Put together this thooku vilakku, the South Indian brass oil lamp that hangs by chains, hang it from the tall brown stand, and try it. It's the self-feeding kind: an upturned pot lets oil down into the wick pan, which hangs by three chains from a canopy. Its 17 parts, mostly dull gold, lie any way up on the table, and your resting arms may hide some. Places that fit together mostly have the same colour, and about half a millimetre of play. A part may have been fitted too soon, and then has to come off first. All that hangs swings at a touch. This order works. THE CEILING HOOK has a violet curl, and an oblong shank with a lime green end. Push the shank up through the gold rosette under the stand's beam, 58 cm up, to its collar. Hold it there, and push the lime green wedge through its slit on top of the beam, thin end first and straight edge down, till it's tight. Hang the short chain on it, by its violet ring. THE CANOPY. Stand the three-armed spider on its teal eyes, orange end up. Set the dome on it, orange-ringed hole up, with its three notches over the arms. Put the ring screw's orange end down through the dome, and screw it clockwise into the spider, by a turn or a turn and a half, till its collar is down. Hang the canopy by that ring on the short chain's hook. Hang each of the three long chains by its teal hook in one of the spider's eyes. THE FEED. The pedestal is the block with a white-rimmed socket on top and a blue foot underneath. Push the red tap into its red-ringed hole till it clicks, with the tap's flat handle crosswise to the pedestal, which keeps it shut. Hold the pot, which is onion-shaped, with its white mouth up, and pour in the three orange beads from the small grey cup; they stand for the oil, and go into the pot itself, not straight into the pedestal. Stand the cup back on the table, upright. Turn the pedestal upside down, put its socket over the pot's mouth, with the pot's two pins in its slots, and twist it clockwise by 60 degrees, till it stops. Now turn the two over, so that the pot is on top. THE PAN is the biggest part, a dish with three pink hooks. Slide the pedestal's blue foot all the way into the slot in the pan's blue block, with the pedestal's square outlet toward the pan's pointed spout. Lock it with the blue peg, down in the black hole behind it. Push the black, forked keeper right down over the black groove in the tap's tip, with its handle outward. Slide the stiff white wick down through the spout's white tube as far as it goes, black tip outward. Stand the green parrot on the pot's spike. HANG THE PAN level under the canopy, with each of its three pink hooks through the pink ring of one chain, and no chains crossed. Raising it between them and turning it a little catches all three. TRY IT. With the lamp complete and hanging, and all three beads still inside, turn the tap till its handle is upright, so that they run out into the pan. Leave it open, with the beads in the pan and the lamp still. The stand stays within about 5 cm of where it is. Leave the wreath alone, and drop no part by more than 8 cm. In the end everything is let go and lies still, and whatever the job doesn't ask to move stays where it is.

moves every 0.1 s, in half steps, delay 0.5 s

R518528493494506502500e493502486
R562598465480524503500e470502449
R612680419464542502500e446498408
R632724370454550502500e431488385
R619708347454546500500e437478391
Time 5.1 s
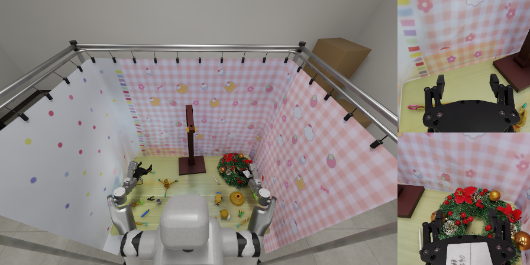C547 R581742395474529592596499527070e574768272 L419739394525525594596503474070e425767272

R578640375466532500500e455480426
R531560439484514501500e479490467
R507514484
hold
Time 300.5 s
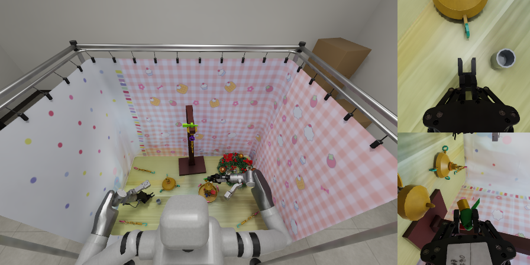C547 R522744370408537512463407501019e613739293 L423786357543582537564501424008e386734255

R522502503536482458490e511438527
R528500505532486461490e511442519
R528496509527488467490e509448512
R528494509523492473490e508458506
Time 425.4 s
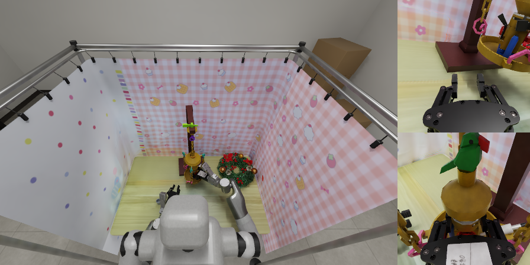C547 R498755394422528556558499581042e585763290 L470775373526502596594475475030e429756235

hold
hold
hold
R500502500500492502490
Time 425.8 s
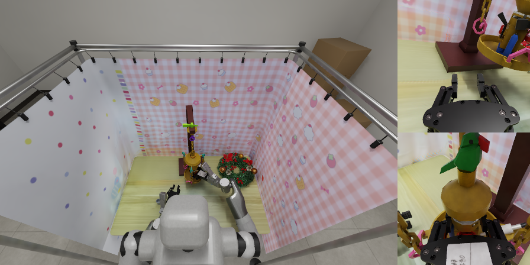C547 R497755394422527556558500581042e584763290 L470775373526502596594475475030e429756235

R498502500498486502490
R504504504498486500490
R506504504500486498490
R506504502500484498490
R504504502500484498490
R504504502500484498490
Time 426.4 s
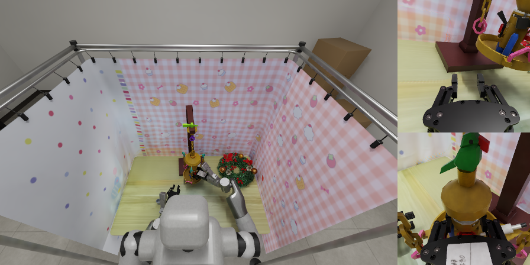C547 R496754393419526553555501583042e585763291 L470775373526502596594475475030e429756235

R504504500500484498490
R506504502500486498490
R506506504500486498490
R506510502500492498490
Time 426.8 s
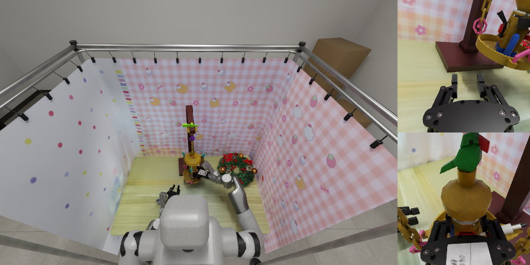C547 R496754393414526544546501589042e587760296 L470775373526502596594475475030e429756235

R506512502
R504516500
R504520500498502498490
R504516500
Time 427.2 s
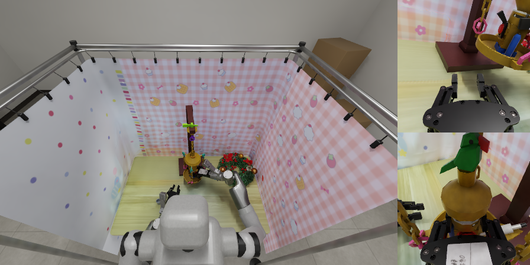C547 R496754393409526534535501594042e589758301 L470775373526502596594475475030e429756235

R502514498500504500490
R502516498
R502512496
R502506500
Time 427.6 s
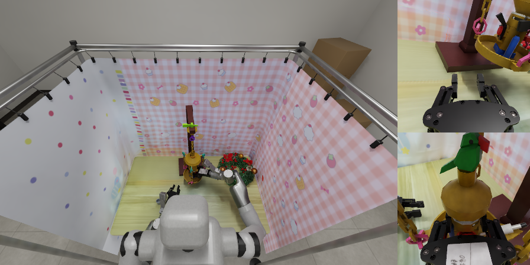C547 R496756394409526532533500594042e589757302 L470775373526502596594475475030e429756235

R502506500
R502506500
R500504498
R500504498
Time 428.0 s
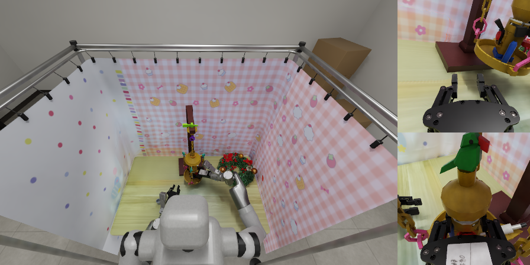C547 R497758394410526534535500594042e589758300 L470775373526502596594475475030e429756235

R500504500
R502504500
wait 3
R500502500498500498514
R500502500498500498513
R500500500500500500510
hold
hold
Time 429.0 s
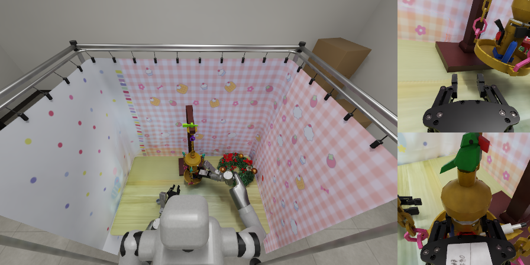C547 R497758394410526534535500594042e589758300 L470775373526502596594475475030e429756235

hold
hold
hold
hold
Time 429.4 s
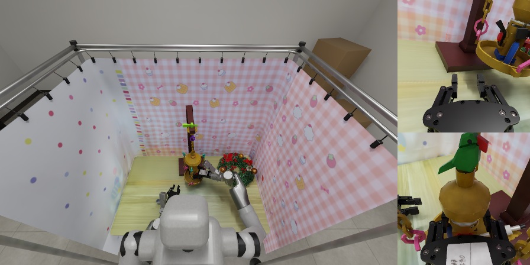C547 R497758394410527534535501594053e589758300 L470775373526502596594475475030e429756235

hold
hold
hold
hold
hold
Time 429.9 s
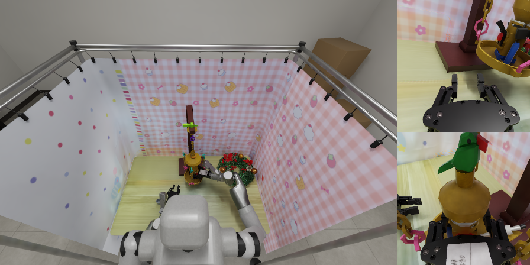C547 R497759394410527534535501594053e589758300 L470775373526502596594475475030e429756235

hold
hold
hold
hold
hold
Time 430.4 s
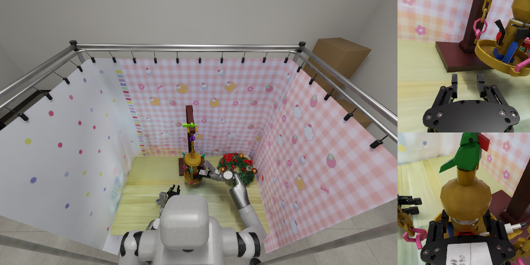C547 R497759394410527534535501594053e589758300 L470775373526502596594475475030e429756235

hold
hold
hold
hold
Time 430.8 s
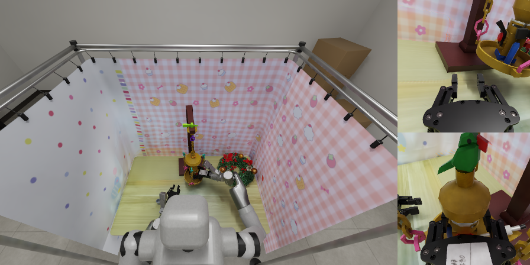C547 R497759394410527534535501594053e589758300 L470775373526502596594475475030e429756235

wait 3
R524492491
R551486480
R569482479516498493500
R567482479531494487500
R555488482535492486465
R543494488535490486465
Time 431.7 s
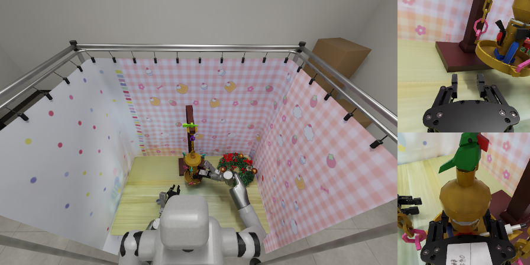C547 R497758393410526534535501594053e590757300 L470775373526502596594475475030e429756235

R531498489535490486476
R526498493535492486493
R520500495533490485500
R516502497533490485500
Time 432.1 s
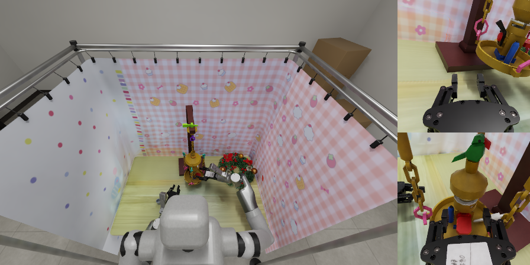C547 R509754389410526534531486594048e598754294 L470775373526502596594475475030e429756235

R514504499535490486500
R512506499535490488500
R510510498535492488500
R506512500533492485500
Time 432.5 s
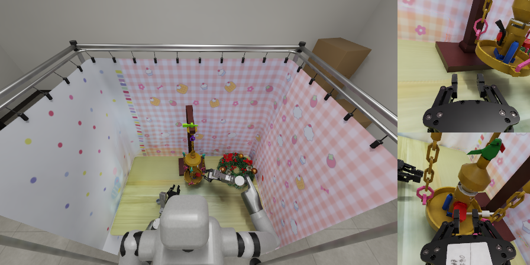C547 R514754386410526534522460589019e602751291 L470775373526502596594475475030e429756235

R504510500533490485500
R502510502535490488500
R502510502535490488500
R498512500533490487500
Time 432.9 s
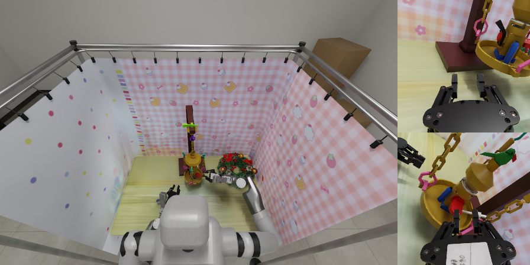C547 R516754386410526534511436576019e604750290 L470775373526502596594475475030e429756235

R494512502533490487500
R492512502535490488500
R492512504532490489500
R492510504526492491500
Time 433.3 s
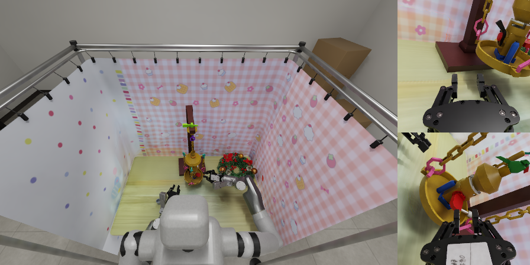C547 R517756386410526534498419558019e604750290 L470775373526502596594475475030e429756235

R494506504520494495500
R494504502520494495500e480518499
R496508504522494493500
R494506504522494495500
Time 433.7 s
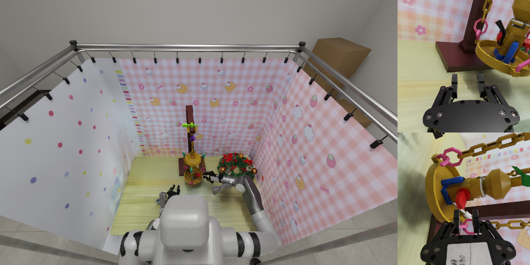C547 R516759386410527534487409538019e603751290 L470775373526502596594475475030e429756235

R496502504512496499500
hold
R500496502
R500496502
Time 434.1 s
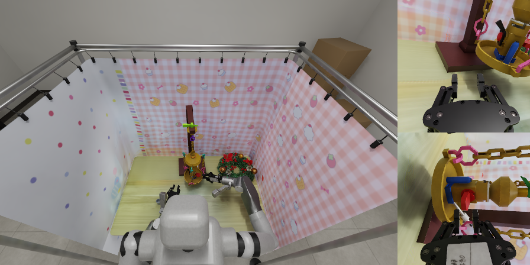C547 R515762386410527534478404518019e600754290 L470775373526502596594475475030e429756235

R500496502
hold
hold
hold
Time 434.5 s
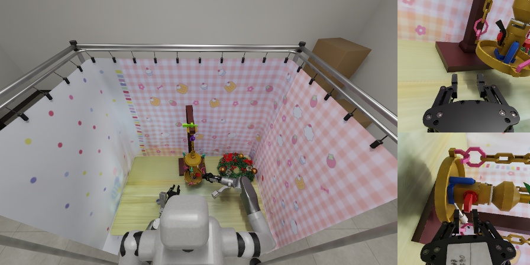C547 R515763386410527534476404511019e598755290 L470775373526502596594475475030e429756235

hold
R490502504500502498500
R480504507
R482502501
R486504501
R486506505
R484506505e504496508
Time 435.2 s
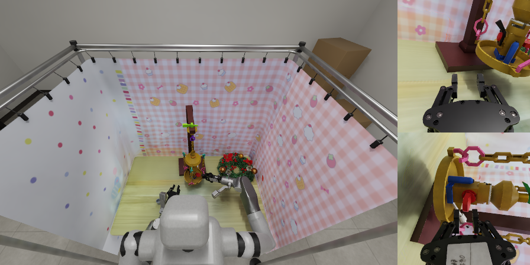C547 R515763387410526534476404511019e597755290 L470775373526502596594475475030e429756235

R490504502e510492504
R496508500
R494508504
R492506504
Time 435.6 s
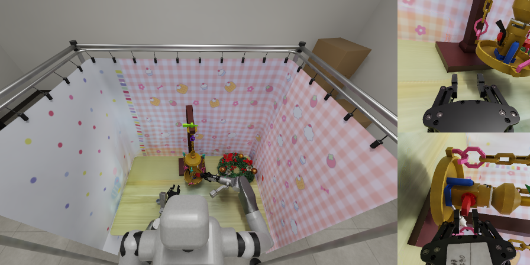C547 R512763388410527535475404510019e596756291 L470775373526502596594475475030e429756235

R488504503
R492504502486506505492
R496504500471510511492
R498504496467508513495
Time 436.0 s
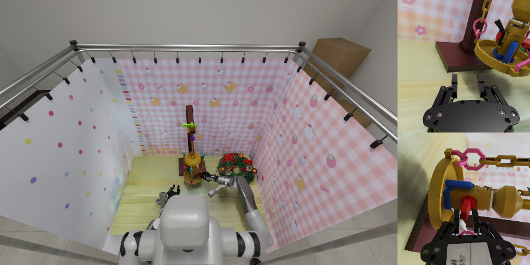C547 R509764389410526535476404511019e596756293 L470775373526502596594475475030e429756235

R500506496468508511500
R504506498466510510500
R502504498468510511500
R502504496468508511500
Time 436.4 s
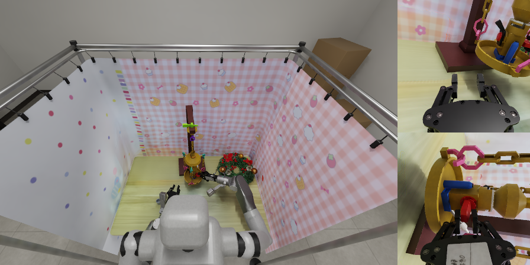C547 R508764390410526536479404518014e595756294 L470775373526502596594475475030e429756235

R502506496466508510500
R502506496468508511500
R502504496468510511500
R502504498467510513500
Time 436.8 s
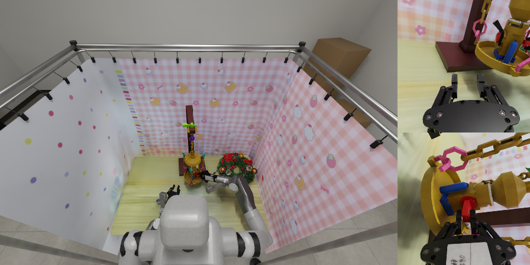C547 R507764390410526535491410542012e595756293 L470775373526502596594475475030e429756235

R500502498467508513500
R498502498465510512500
R500500498465510512500
R498500496467508513500
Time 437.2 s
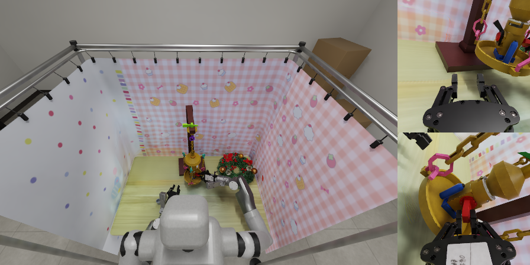C547 R508764390410527535502423563012e595756293 L470775373526502596594475475030e429756235

R500502498467510513500
R498502498467510513500
R498500496467508513500
R498500496467508515500
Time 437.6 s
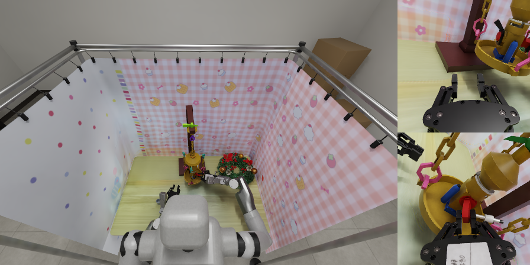C547 R508764390410527535513441580012e594757292 L470775373526502596594475475030e429756235

R500500498467510515500
R498502498465510512500
R498500496467508513500
R498500496467508513500
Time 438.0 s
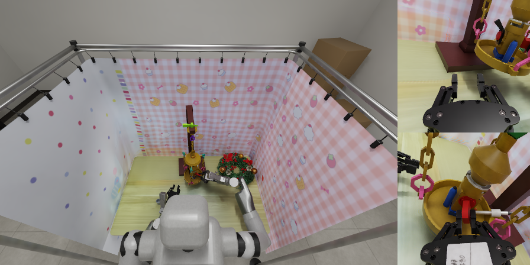C547 R508764390410527535524464590012e593758292 L470775373526502596594475475030e429756235

R500502498467510513500
R500500498467510513500
R498500498465510514500
R498500498482506509500
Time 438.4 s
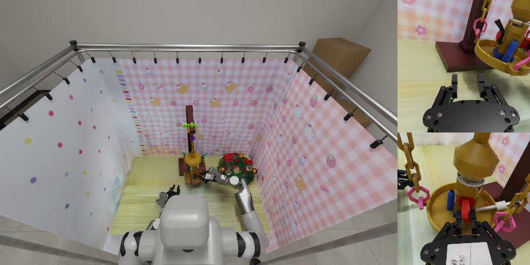C547 R508764390410527535533489594012e590760291 L470775373526502596594475475030e429756235

hold
hold
hold
hold
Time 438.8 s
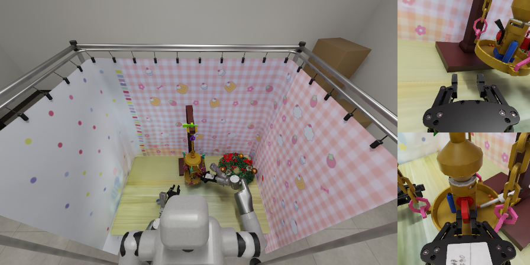C547 R508764389410527535540516590012e588761291 L470775373526502596594475475030e429756235

hold
hold
hold
hold
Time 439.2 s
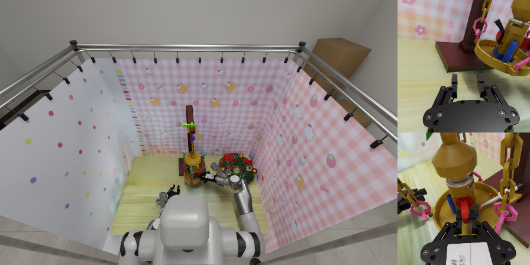C547 R508764389410526535541521589012e587762291 L470775373526502596594475475030e429756235

hold
hold
hold
hold
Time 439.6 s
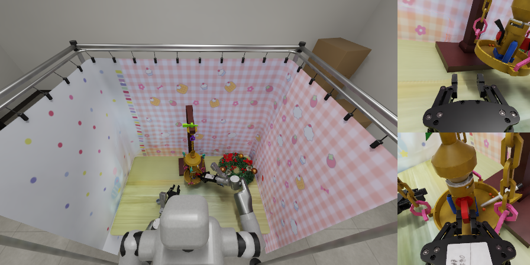C547 R508764389410526535541521589012e587762290 L470775373526502596594475475030e429756235

hold
hold
hold
hold
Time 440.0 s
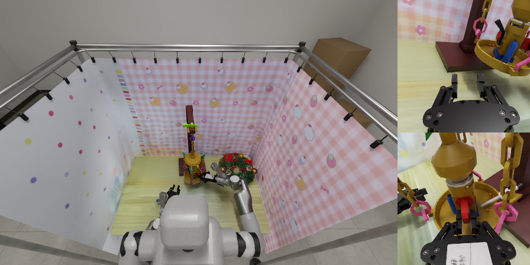C547 R508764389410526535541521589012e587762290 L470775373526502596594475475030e429756235

hold
hold
hold
hold
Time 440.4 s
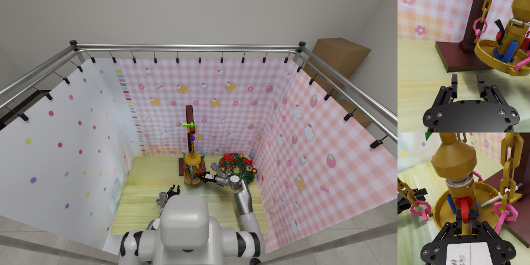C547 R508764389410526535541521589012e587762290 L470775373526502596594475475030e429756235

hold
R500500500500500500515
R500500500500500500515
R500500500500500500510
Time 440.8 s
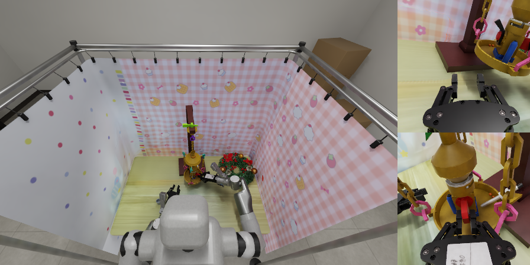C547 R508764389410526535541521589012e587762290 L470775373526502596594475475030e429756235

hold
hold
hold
hold
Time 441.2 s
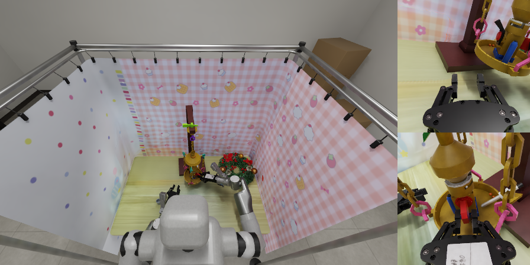C547 R508764389410526535541521589020e587762290 L470775373526502596594475475030e429756235

R524492491
R549486482
R561488483
R553492484
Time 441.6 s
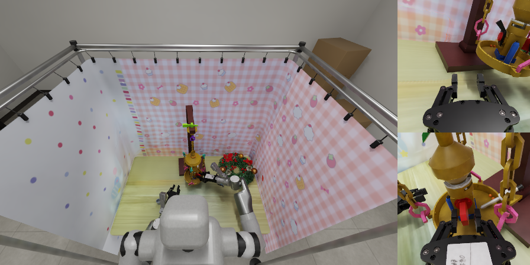C547 R508764389410526535541521589026e587762290 L470775373526502596594475475030e429756235

R543494486
R526498491
R520498493
R520496491
R522498493
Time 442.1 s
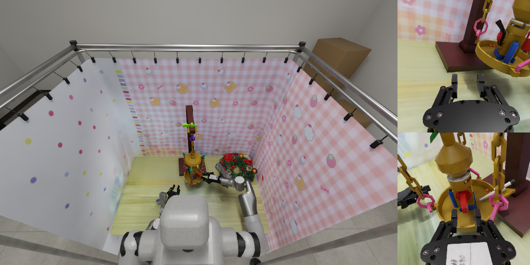C547 R515761386410525535540521589026e591760287 L470775373526502596594475475030e429756235

R520498495
R518498495
R516498495
R514498495e522486497
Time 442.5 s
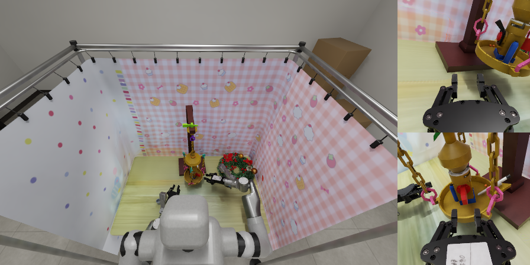C547 R520760384410526535540521589026e593759284 L470775373526502596594475475030e429756235

R514498495e522484497
R512504495
R506504496
R504502500
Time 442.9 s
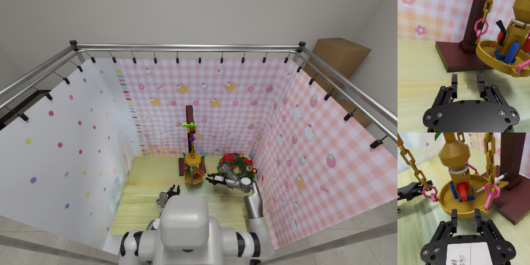C547 R523759383410526535541521589026e595758283 L470775373526502596594475475030e429756235

hold
hold
hold
hold
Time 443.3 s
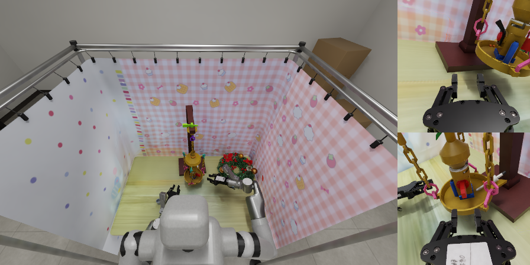C547 R525759382410526535541521589026e598756282 L470775373526502596594475475030e429756235

hold
hold
hold
hold
hold
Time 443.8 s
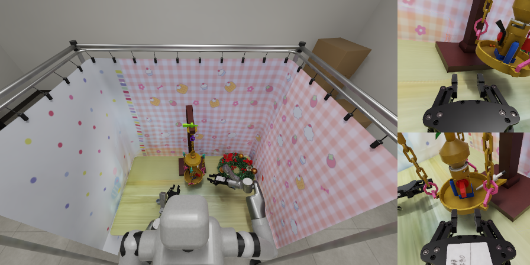C547 R526759382410526535541521589026e598756282 L470775373526502596594475475030e429756235

hold
hold
hold
hold
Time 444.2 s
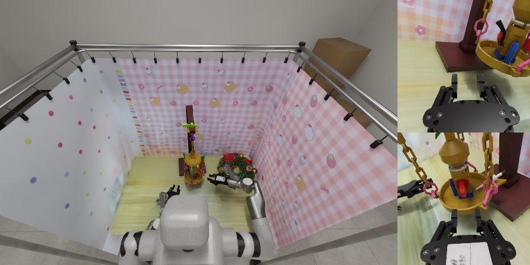C547 R526759382410526535541521589026e598756282 L470775373526502596594475475030e429756235

hold
hold
hold
hold
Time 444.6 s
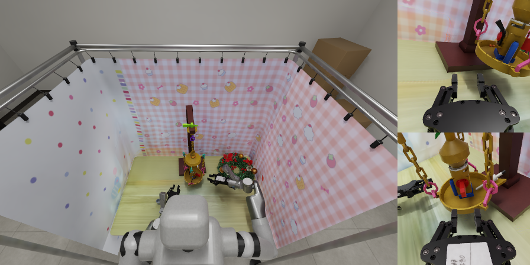C547 R526759382410526535541521589026e598756282 L470775373526502596594475475030e429756235

hold
hold
hold
hold
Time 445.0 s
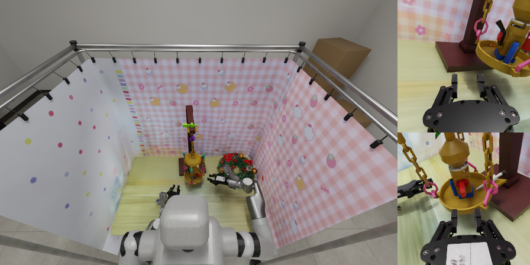C547 R526759382410526535541521589026e598756282 L470775373526502596594475475030e429756235

hold
hold
hold
hold
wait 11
done
